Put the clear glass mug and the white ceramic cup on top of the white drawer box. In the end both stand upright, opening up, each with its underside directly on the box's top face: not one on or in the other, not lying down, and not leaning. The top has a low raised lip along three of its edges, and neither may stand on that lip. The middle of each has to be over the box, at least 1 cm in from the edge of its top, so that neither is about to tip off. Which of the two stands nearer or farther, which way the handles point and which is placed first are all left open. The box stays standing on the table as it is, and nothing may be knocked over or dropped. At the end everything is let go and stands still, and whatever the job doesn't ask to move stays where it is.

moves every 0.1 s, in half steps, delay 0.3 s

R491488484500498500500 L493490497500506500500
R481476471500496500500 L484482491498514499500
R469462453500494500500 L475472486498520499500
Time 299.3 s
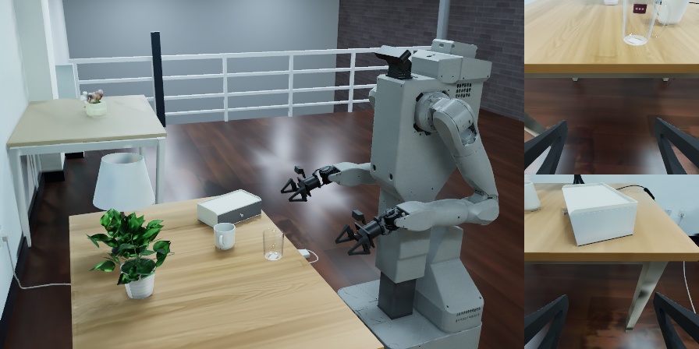C519 R527713780412534468465498594090e678705829 L574716666413538467465501594090e719704728 E500540

R462454448500492500500 L471460476496520499500
R463452447500492500500e431524494 L468458479496522499500
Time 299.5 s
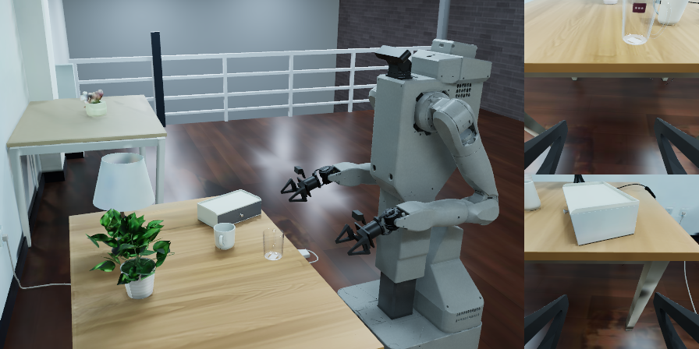C519 R526713777413535466464498593090e675706828 L573717667412539471468499595090e719705726 E500540

R462452448501492503500e429522495 L468458483496522500500
R462454448501492503500 L469460481496522500500
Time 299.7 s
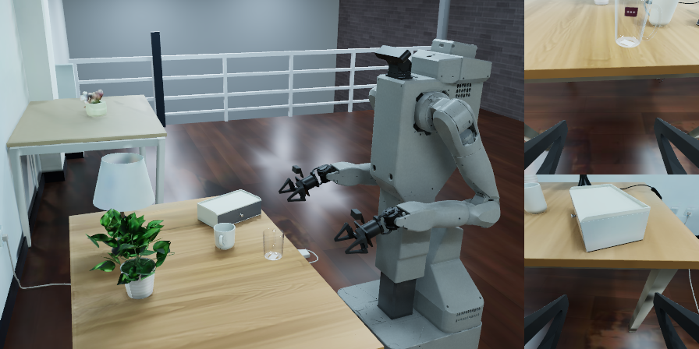C519 R523709772414536464461499592090e670708826 L571713665411539477475499597090e718706720 E500540

R462454448500494500500 L470464477496522499500
R462458444500494500500 L468466479496522499500
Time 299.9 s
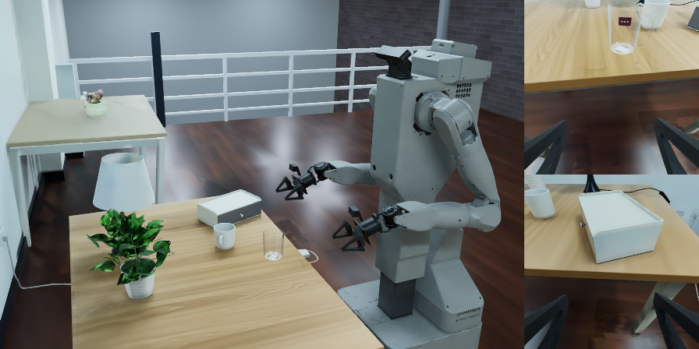C519 R520705766415536461458498591090e664710825 L567709664409539484482499598090e716707713 E500540

R462460444500492500500 L467466476494522498500
R462462444500492500500 L467472476496520499500
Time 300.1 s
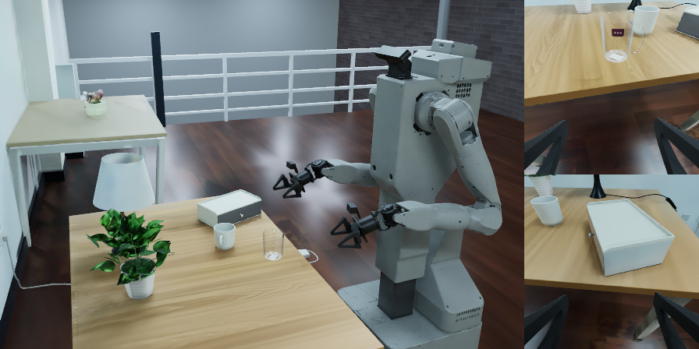C519 R517701760416537459455498590090e657712823 L565705664408538491490499599090e714707706 E500540

R460468443500492500500 L467472474496520499500
R460472439500492500500e425506477 L465474473496520499500
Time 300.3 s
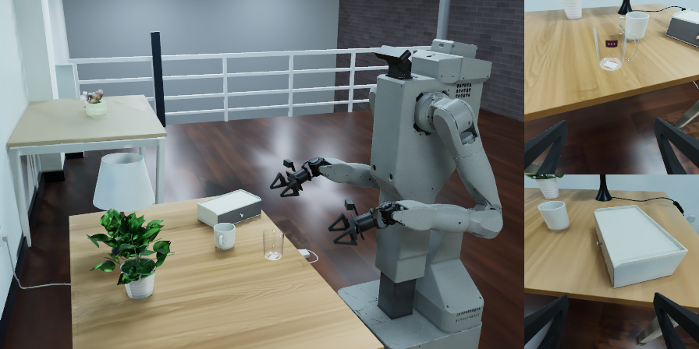C519 R514697754418537457453498588090e651713820 L562702663408539498497500600090e711708698 E500540

R459476441500492500500 L465476473496522499500
R458482438500492500500 L464478473496520499500e463480408
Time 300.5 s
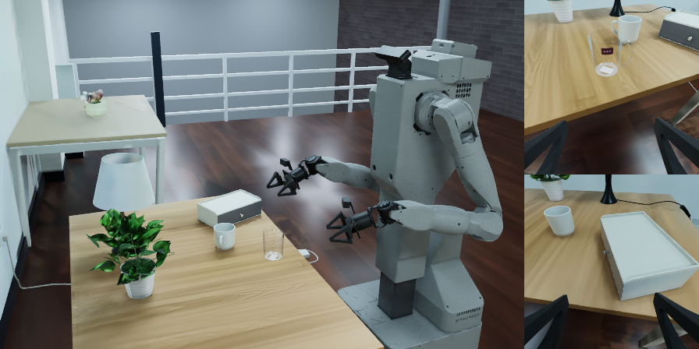C519 R510694749419537455451498587090e644714817 L559699661408538504504500600090e708707691 E500540

R457488440500494500500 L464478473496520499500
R457492440501494498500 L464480473494522498500
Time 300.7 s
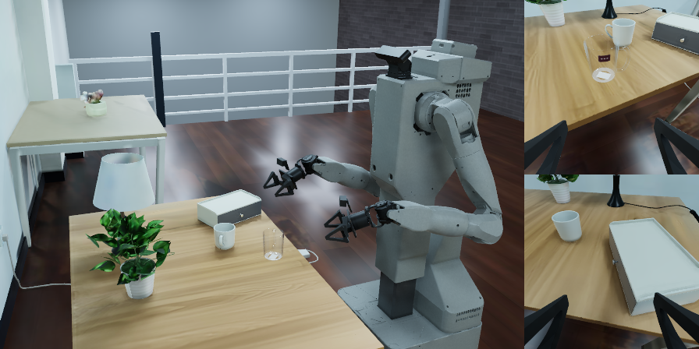C519 R508692741421538452447498585090e638714814 L555697660409539511512500599090e704707684 E500540

R460494437501492498500 L461480469496520499500
R459496434500492500500 L459480469496520499500
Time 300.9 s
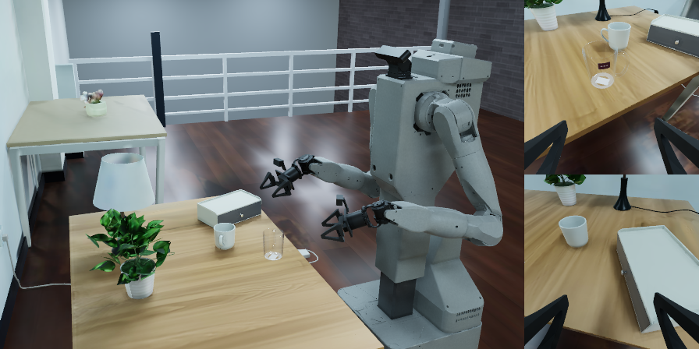C519 R503691736422538450446498584090e631714812 L552695659410539518519499598090e701705677 E500540

R459500436500492500500 L458482470496520499500
R459504436499492497500e439488476 L459484467496520500500
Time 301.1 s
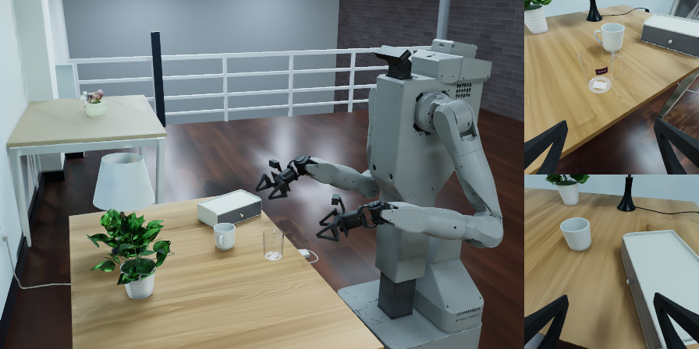C519 R500691729424539448443497582090e625714808 L549694657412540524526500596090e697703670 E500540

R459502436499492497500e437486475 L458484464496520500500
R457498435500492500500 L458486466496520499500
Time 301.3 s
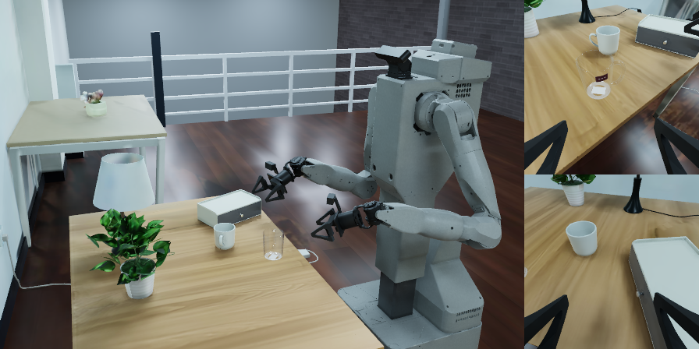C519 R496692723426540447441497580090e620713805 L545693656414541531534499594090e693701664 E500540

R455498439500494500500 L456486465496520499500
R455500439500494500500 L455486463497518501500
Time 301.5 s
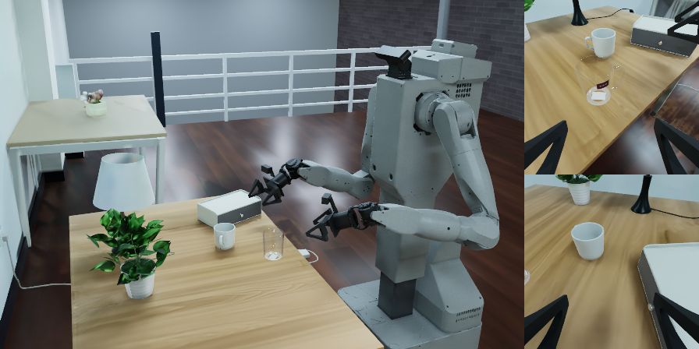C519 R494693715429541443437499578090e614711802 L541692654417540537541499591090e688699658 E500540

R462500438498494499500 L459488462497516501500
R476498458 L473490470497510501500
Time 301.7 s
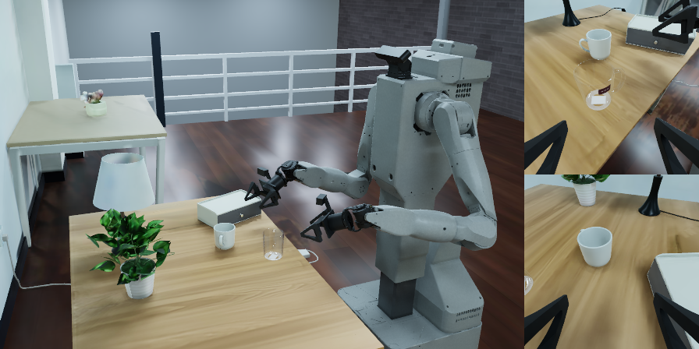C519 R489693710430542443436498577090e609710799 L537691653420541544548499588090e683696654 E500540

R478498470498496499500e465486495 L478490474496510500500
R479500472e462486502 L481494477496510499500
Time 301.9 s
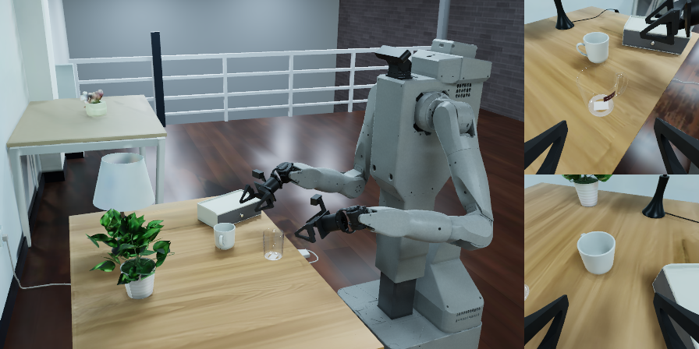C519 R486694704431542441434498575090e605708796 L533691651423541549553499585090e677694650 E500540

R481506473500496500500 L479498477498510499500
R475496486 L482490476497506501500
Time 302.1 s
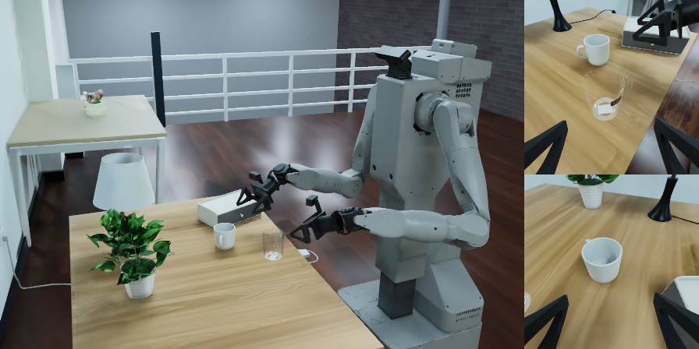C519 R484693700432542440433499574090e601707794 L531690650424540551556500583090e674693648 E500540

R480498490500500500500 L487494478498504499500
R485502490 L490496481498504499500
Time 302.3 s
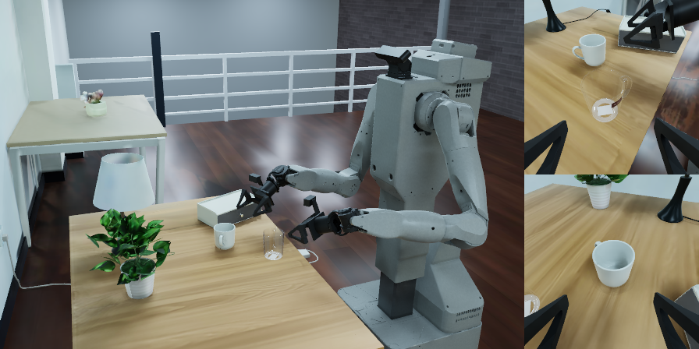C519 R484694695435542437431499572090e599705794 L529691650427541555560499580090e671691647 E500540

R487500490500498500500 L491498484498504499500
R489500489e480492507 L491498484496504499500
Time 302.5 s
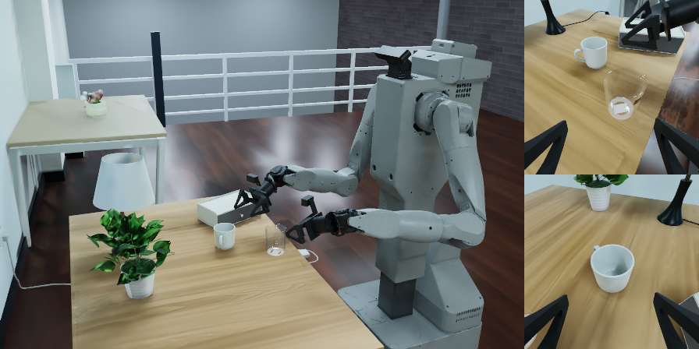C519 R482694694434543438431499572090e597705793 L527689649427541556561499580090e669690646 E500540

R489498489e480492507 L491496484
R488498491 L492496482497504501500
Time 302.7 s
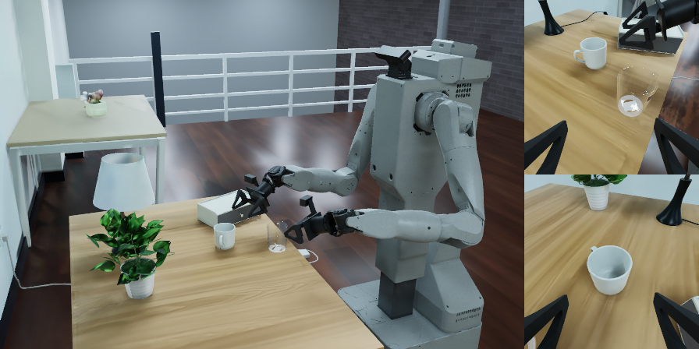C519 R480694694434543438431498572090e595704792 L527690648428541557562499579090e668690645 E500540

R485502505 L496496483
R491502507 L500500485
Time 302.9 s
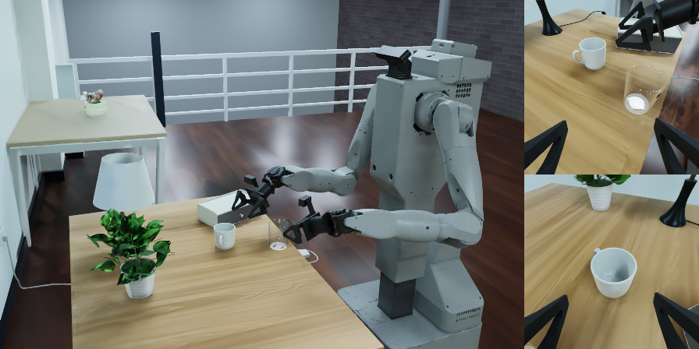C519 R482694690436543436429499570090e594703792 L526690648429541558563499578090e666689645 E500540

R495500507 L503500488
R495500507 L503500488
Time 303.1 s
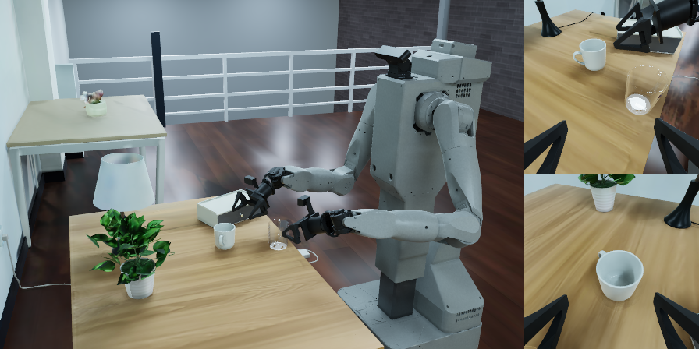C519 R481694690436543437429499571090e593703792 L525689648430540559564499577090e665689644 E500540

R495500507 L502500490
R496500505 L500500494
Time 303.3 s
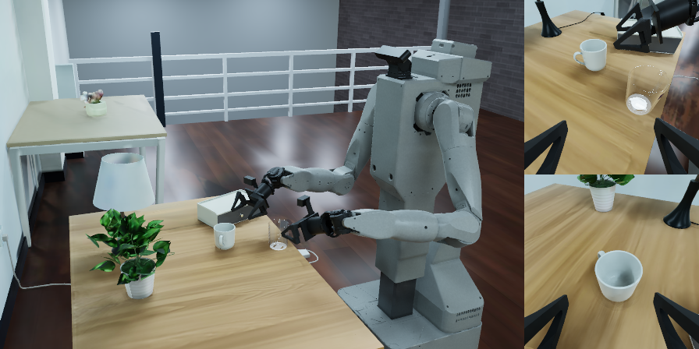C519 R480694690436543437429499571090e593703792 L525689647430541559564499577090e665689644 E500540

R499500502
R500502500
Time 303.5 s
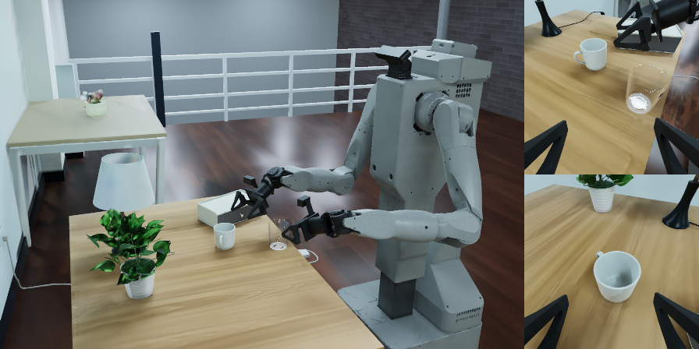C519 R480694690435542437430499571090e593703792 L525690647430541558564499577090e665688644 E500540

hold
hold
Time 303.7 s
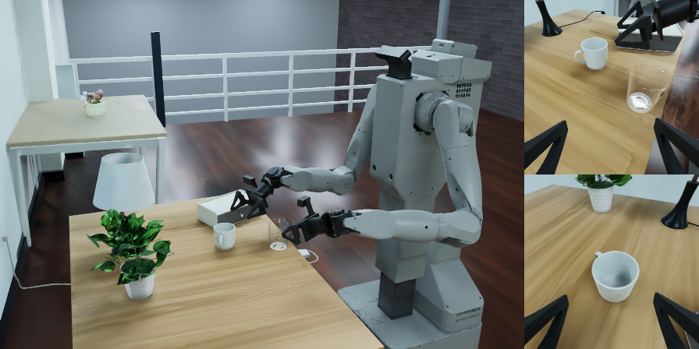C519 R480694690435542437430498571090e593703792 L525689647430541558564500577090e665688644 E500540

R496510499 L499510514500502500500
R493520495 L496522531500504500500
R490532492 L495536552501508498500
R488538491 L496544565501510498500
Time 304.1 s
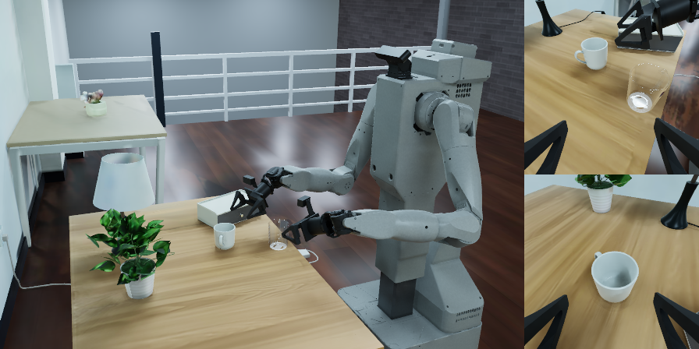C519 R479694690435542437430498571090e593703792 L525690646430541558564500577090e665688644 E500540

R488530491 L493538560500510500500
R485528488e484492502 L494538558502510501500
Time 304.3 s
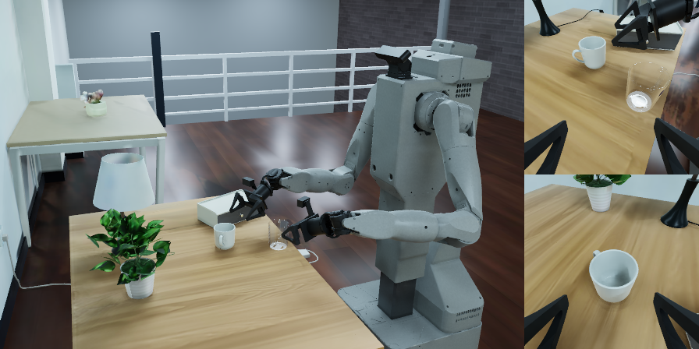C519 R478697690435542437430499572090e593703792 L525692650431542559566501575090e665689645 E500540

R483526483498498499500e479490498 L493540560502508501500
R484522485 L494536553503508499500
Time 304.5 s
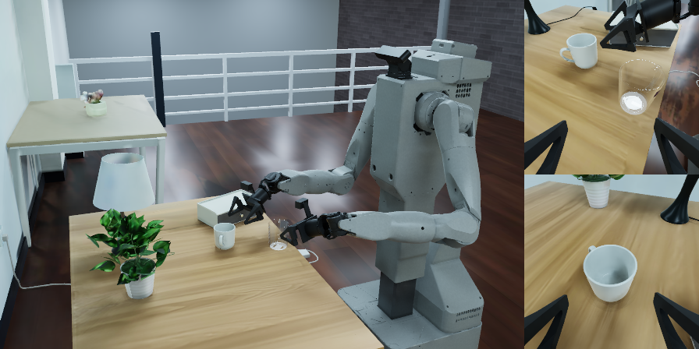C519 R476701691434543438431499572090e592702792 L524696656434542562569501573090e664690646 E500540

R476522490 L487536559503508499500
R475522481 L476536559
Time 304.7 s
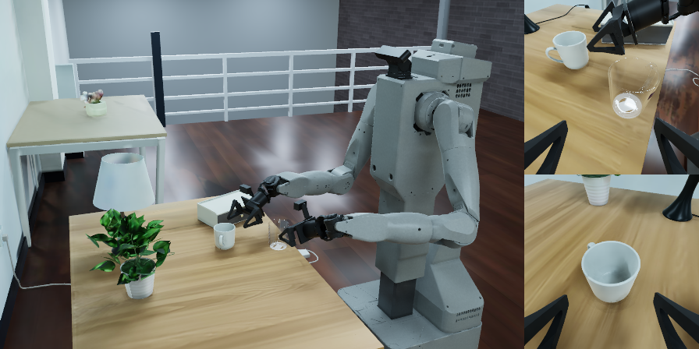C519 R477704687436542436429500571090e591702792 L524699661436542564571501571090e664692648 E500540

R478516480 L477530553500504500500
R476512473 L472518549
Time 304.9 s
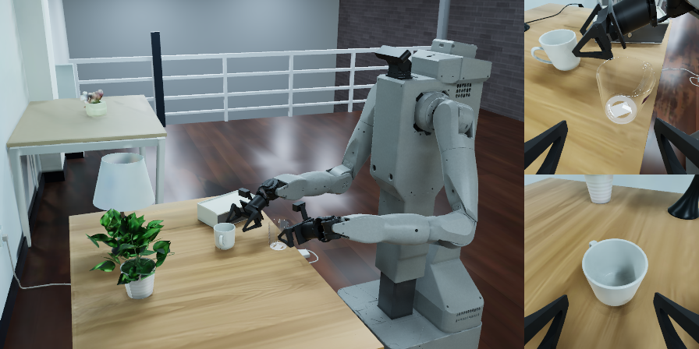C519 R474707687435542437430500571090e590701791 L523704666438542566573500569090e663693650 E500540

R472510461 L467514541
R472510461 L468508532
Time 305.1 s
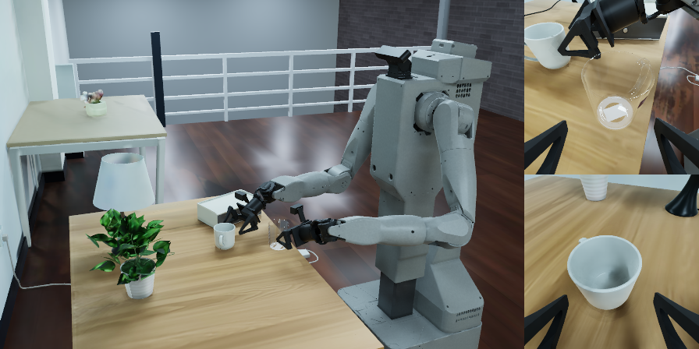C519 R470710687435543438431499572090e588700790 L522707672439543567574499567090e661694653 E500540

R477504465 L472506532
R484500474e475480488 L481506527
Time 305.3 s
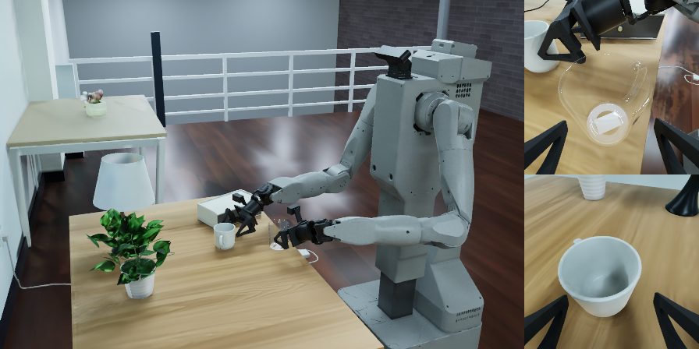C519 R468711685434543438431499572090e586698787 L519709675440543567574499567090e658695655 E500540

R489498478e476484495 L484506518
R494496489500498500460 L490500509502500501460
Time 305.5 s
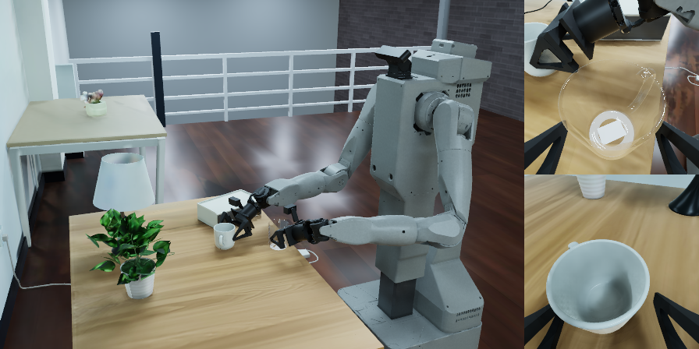C519 R465712682434543438431499572090e584696785 L516710678440543567574500567090e656696656 E500540

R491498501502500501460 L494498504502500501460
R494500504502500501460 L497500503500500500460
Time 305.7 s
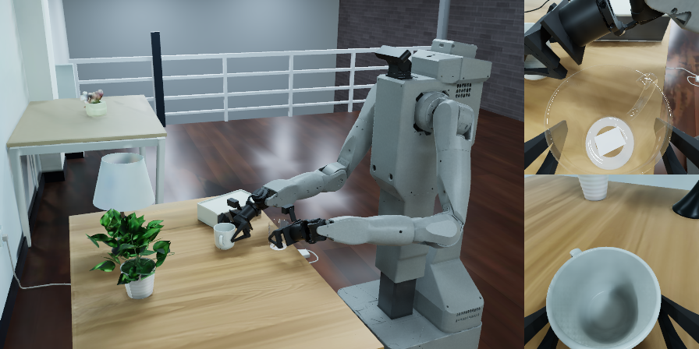C519 R466712677436543436429500571090e582694784 L515711680440543568574499567090e655696657 E500540

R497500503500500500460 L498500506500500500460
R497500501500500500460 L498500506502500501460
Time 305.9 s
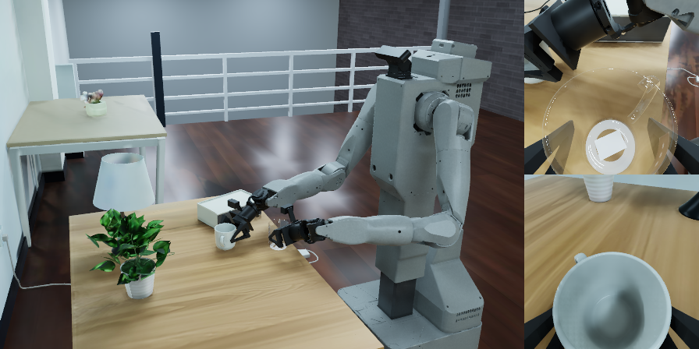C519 R466712677436543436429500571073e581694783 L515711680440542568574499567070e654696657 E500540

R497500501500500500460 L499500504502500501460
R498486506 L498486506
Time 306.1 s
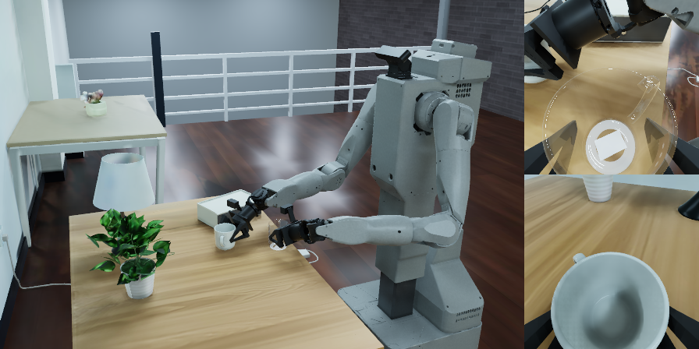C519 R465712677436543436429500571073e581694783 L515711680440543568574499567070e654696657 E500540

R499470508 L497472507
R496448516 L494456510
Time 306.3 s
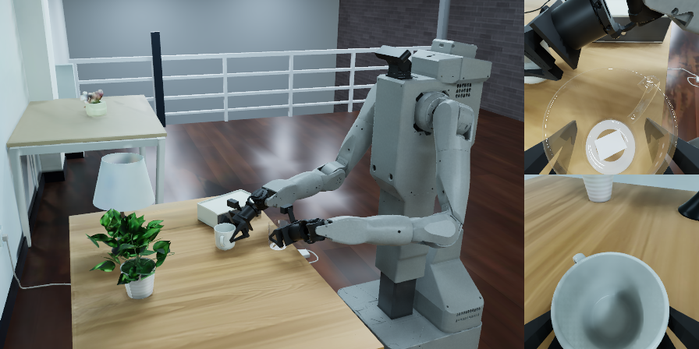C519 R465712677436543436429500570073e581694783 L514711680440542568575499567070e654696658 E500540

R493426517 L492442514
R492416520 L489432517
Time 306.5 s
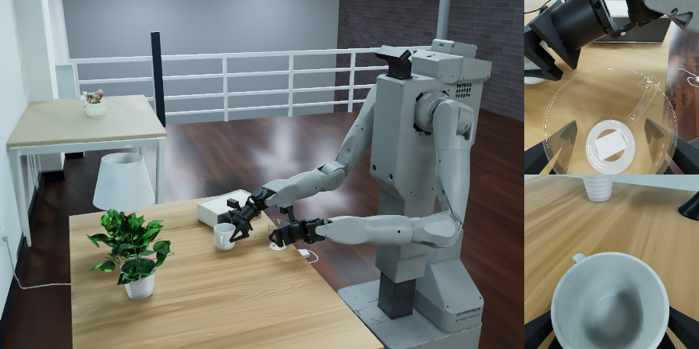C519 R465712678437545437429499570073e581694784 L514710680440543567574499567070e654696658 E500540

R492416525 L486432520
R490422535 L483438526
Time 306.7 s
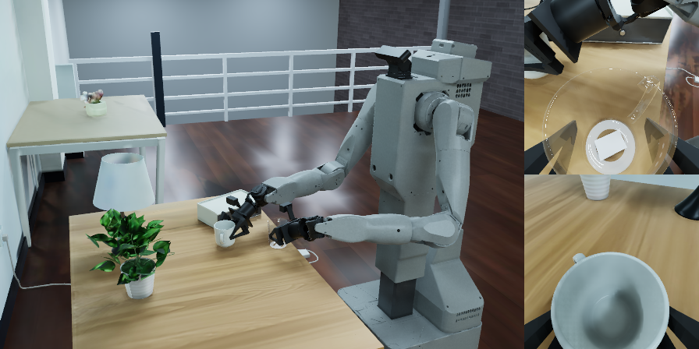C519 R465707681437545437429499571073e580694785 L514707682441544567574498567070e653696657 E500540

R487428542 L481444531
R492450527 L489460523
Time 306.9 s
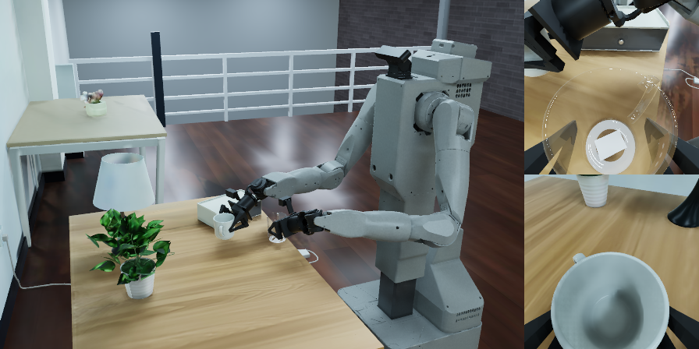C519 R464701683436545437430499571073e579694787 L513702683440544567574498567070e652695657 E500540

R496474509 L495478513
R501490496 L497490501
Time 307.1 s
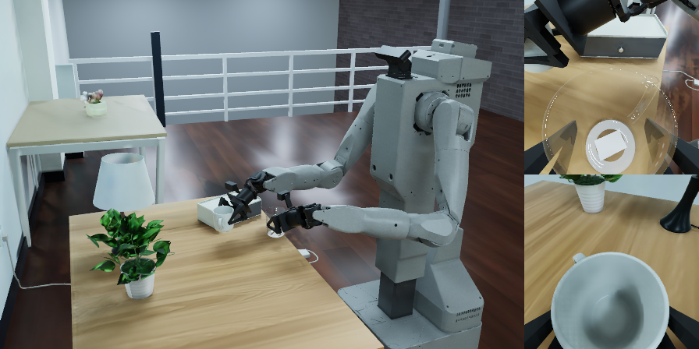C519 R463695688436545438430499571073e578694790 L512698686440544567574498567070e650695657 E500540

R506490491 L498492499
R506488490 L498492499
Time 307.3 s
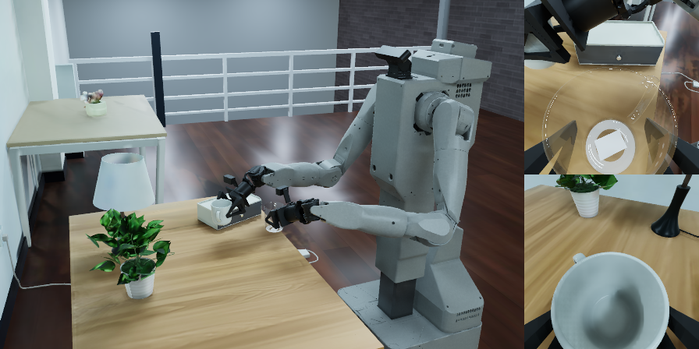C519 R461693692435544439431498572073e577694792 L511696687440543568575499567070e649695658 E500540

R506488491 L500492500
R504490491 L500492500
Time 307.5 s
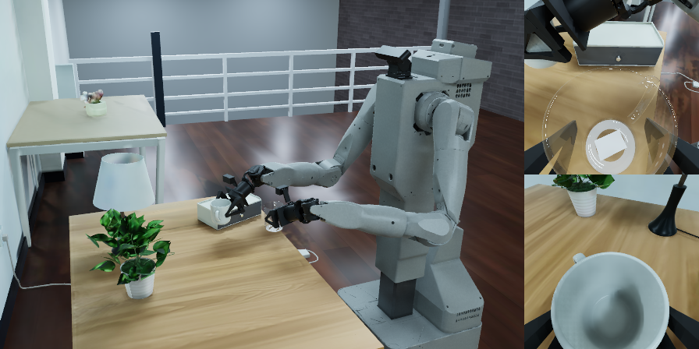C519 R461693692435544439431498572073e577694792 L511696688440543568575499567070e649695658 E500540

R503490493 L500494500
R501494496 L498494499
R500496500
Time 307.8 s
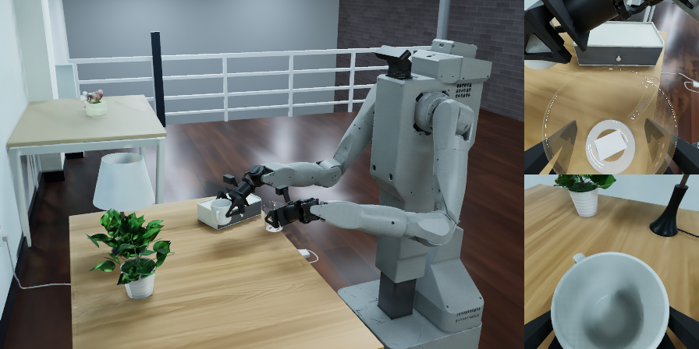C519 R462693691435544438430498572073e578694792 L511696688440543568575499567070e649695658 E500540

hold
hold
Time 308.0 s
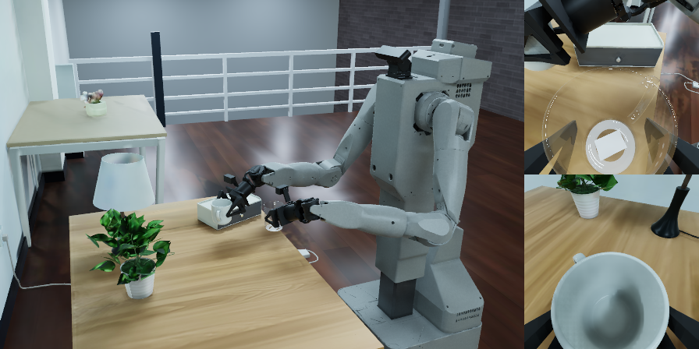C519 R462692690435543438430498572073e578694792 L511695688440543568575499567070e649695658 E500540

hold
hold
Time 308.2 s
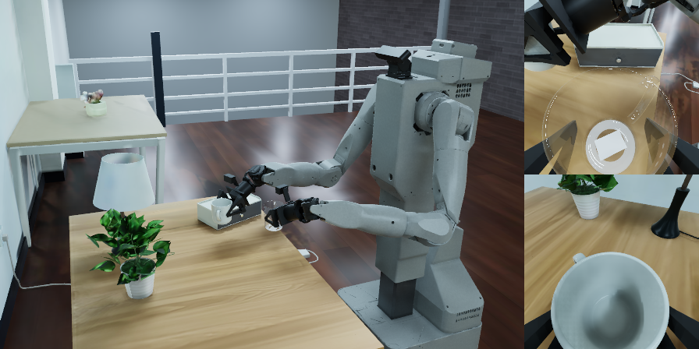C519 R462692690435543438430498572073e578694792 L511695687440543568575499567070e649695658 E500540

R496492520 L500498511
R493484540 L499498519500498500490
R488480562 L498496532
R480486583 L501498541500498500490
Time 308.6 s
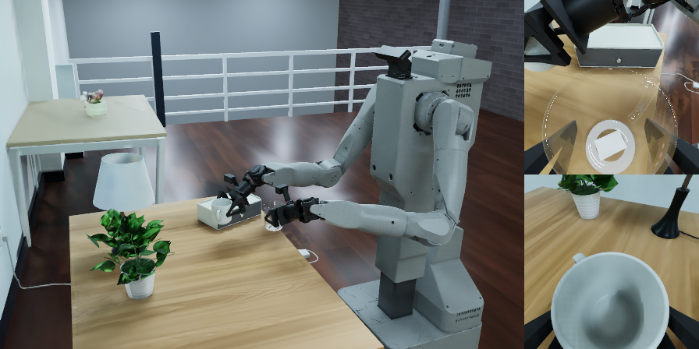C519 R462692690435543437430499571073e578694792 L510695687440543567574499567070e648695658 E500540

R480490583504504500490 L502500539
R483494580 L501498541
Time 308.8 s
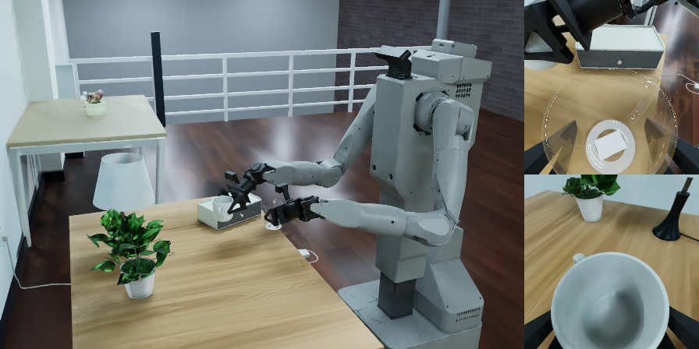C519 R463688693437542435428500570073e577694795 L510693689439543567573499568070e648695659 E500540

R489494577 L500498539500498500490
R489498575 L499496536
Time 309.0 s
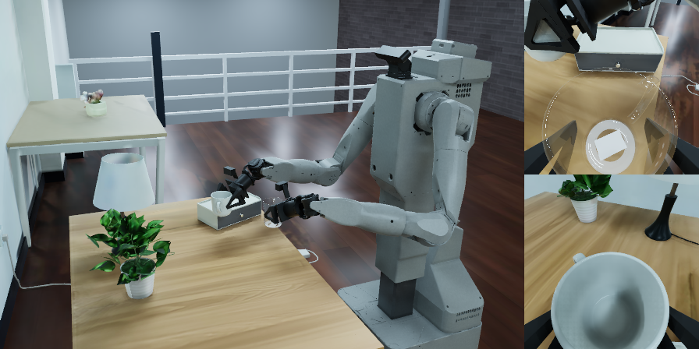C519 R460687702435543437430499572073e577695799 L510693693438543566573499568070e648696660 E500540

R486504578 L500496539
R484508584 L500500539499498497490
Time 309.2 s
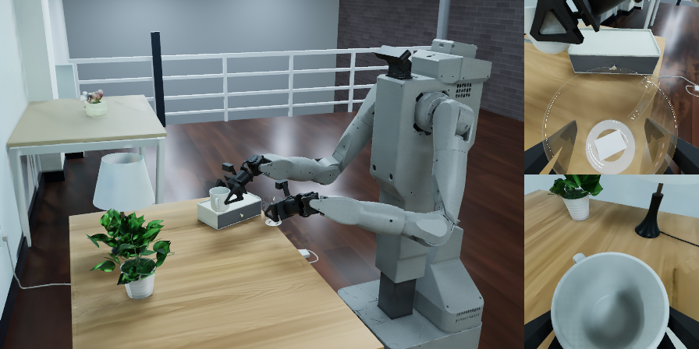C519 R459685708435543437430499571073e576695804 L510692696438543565572499569070e648697662 E500540

R486508578502502501490e496496569 L500498537
R487522577e501498569 L502494539
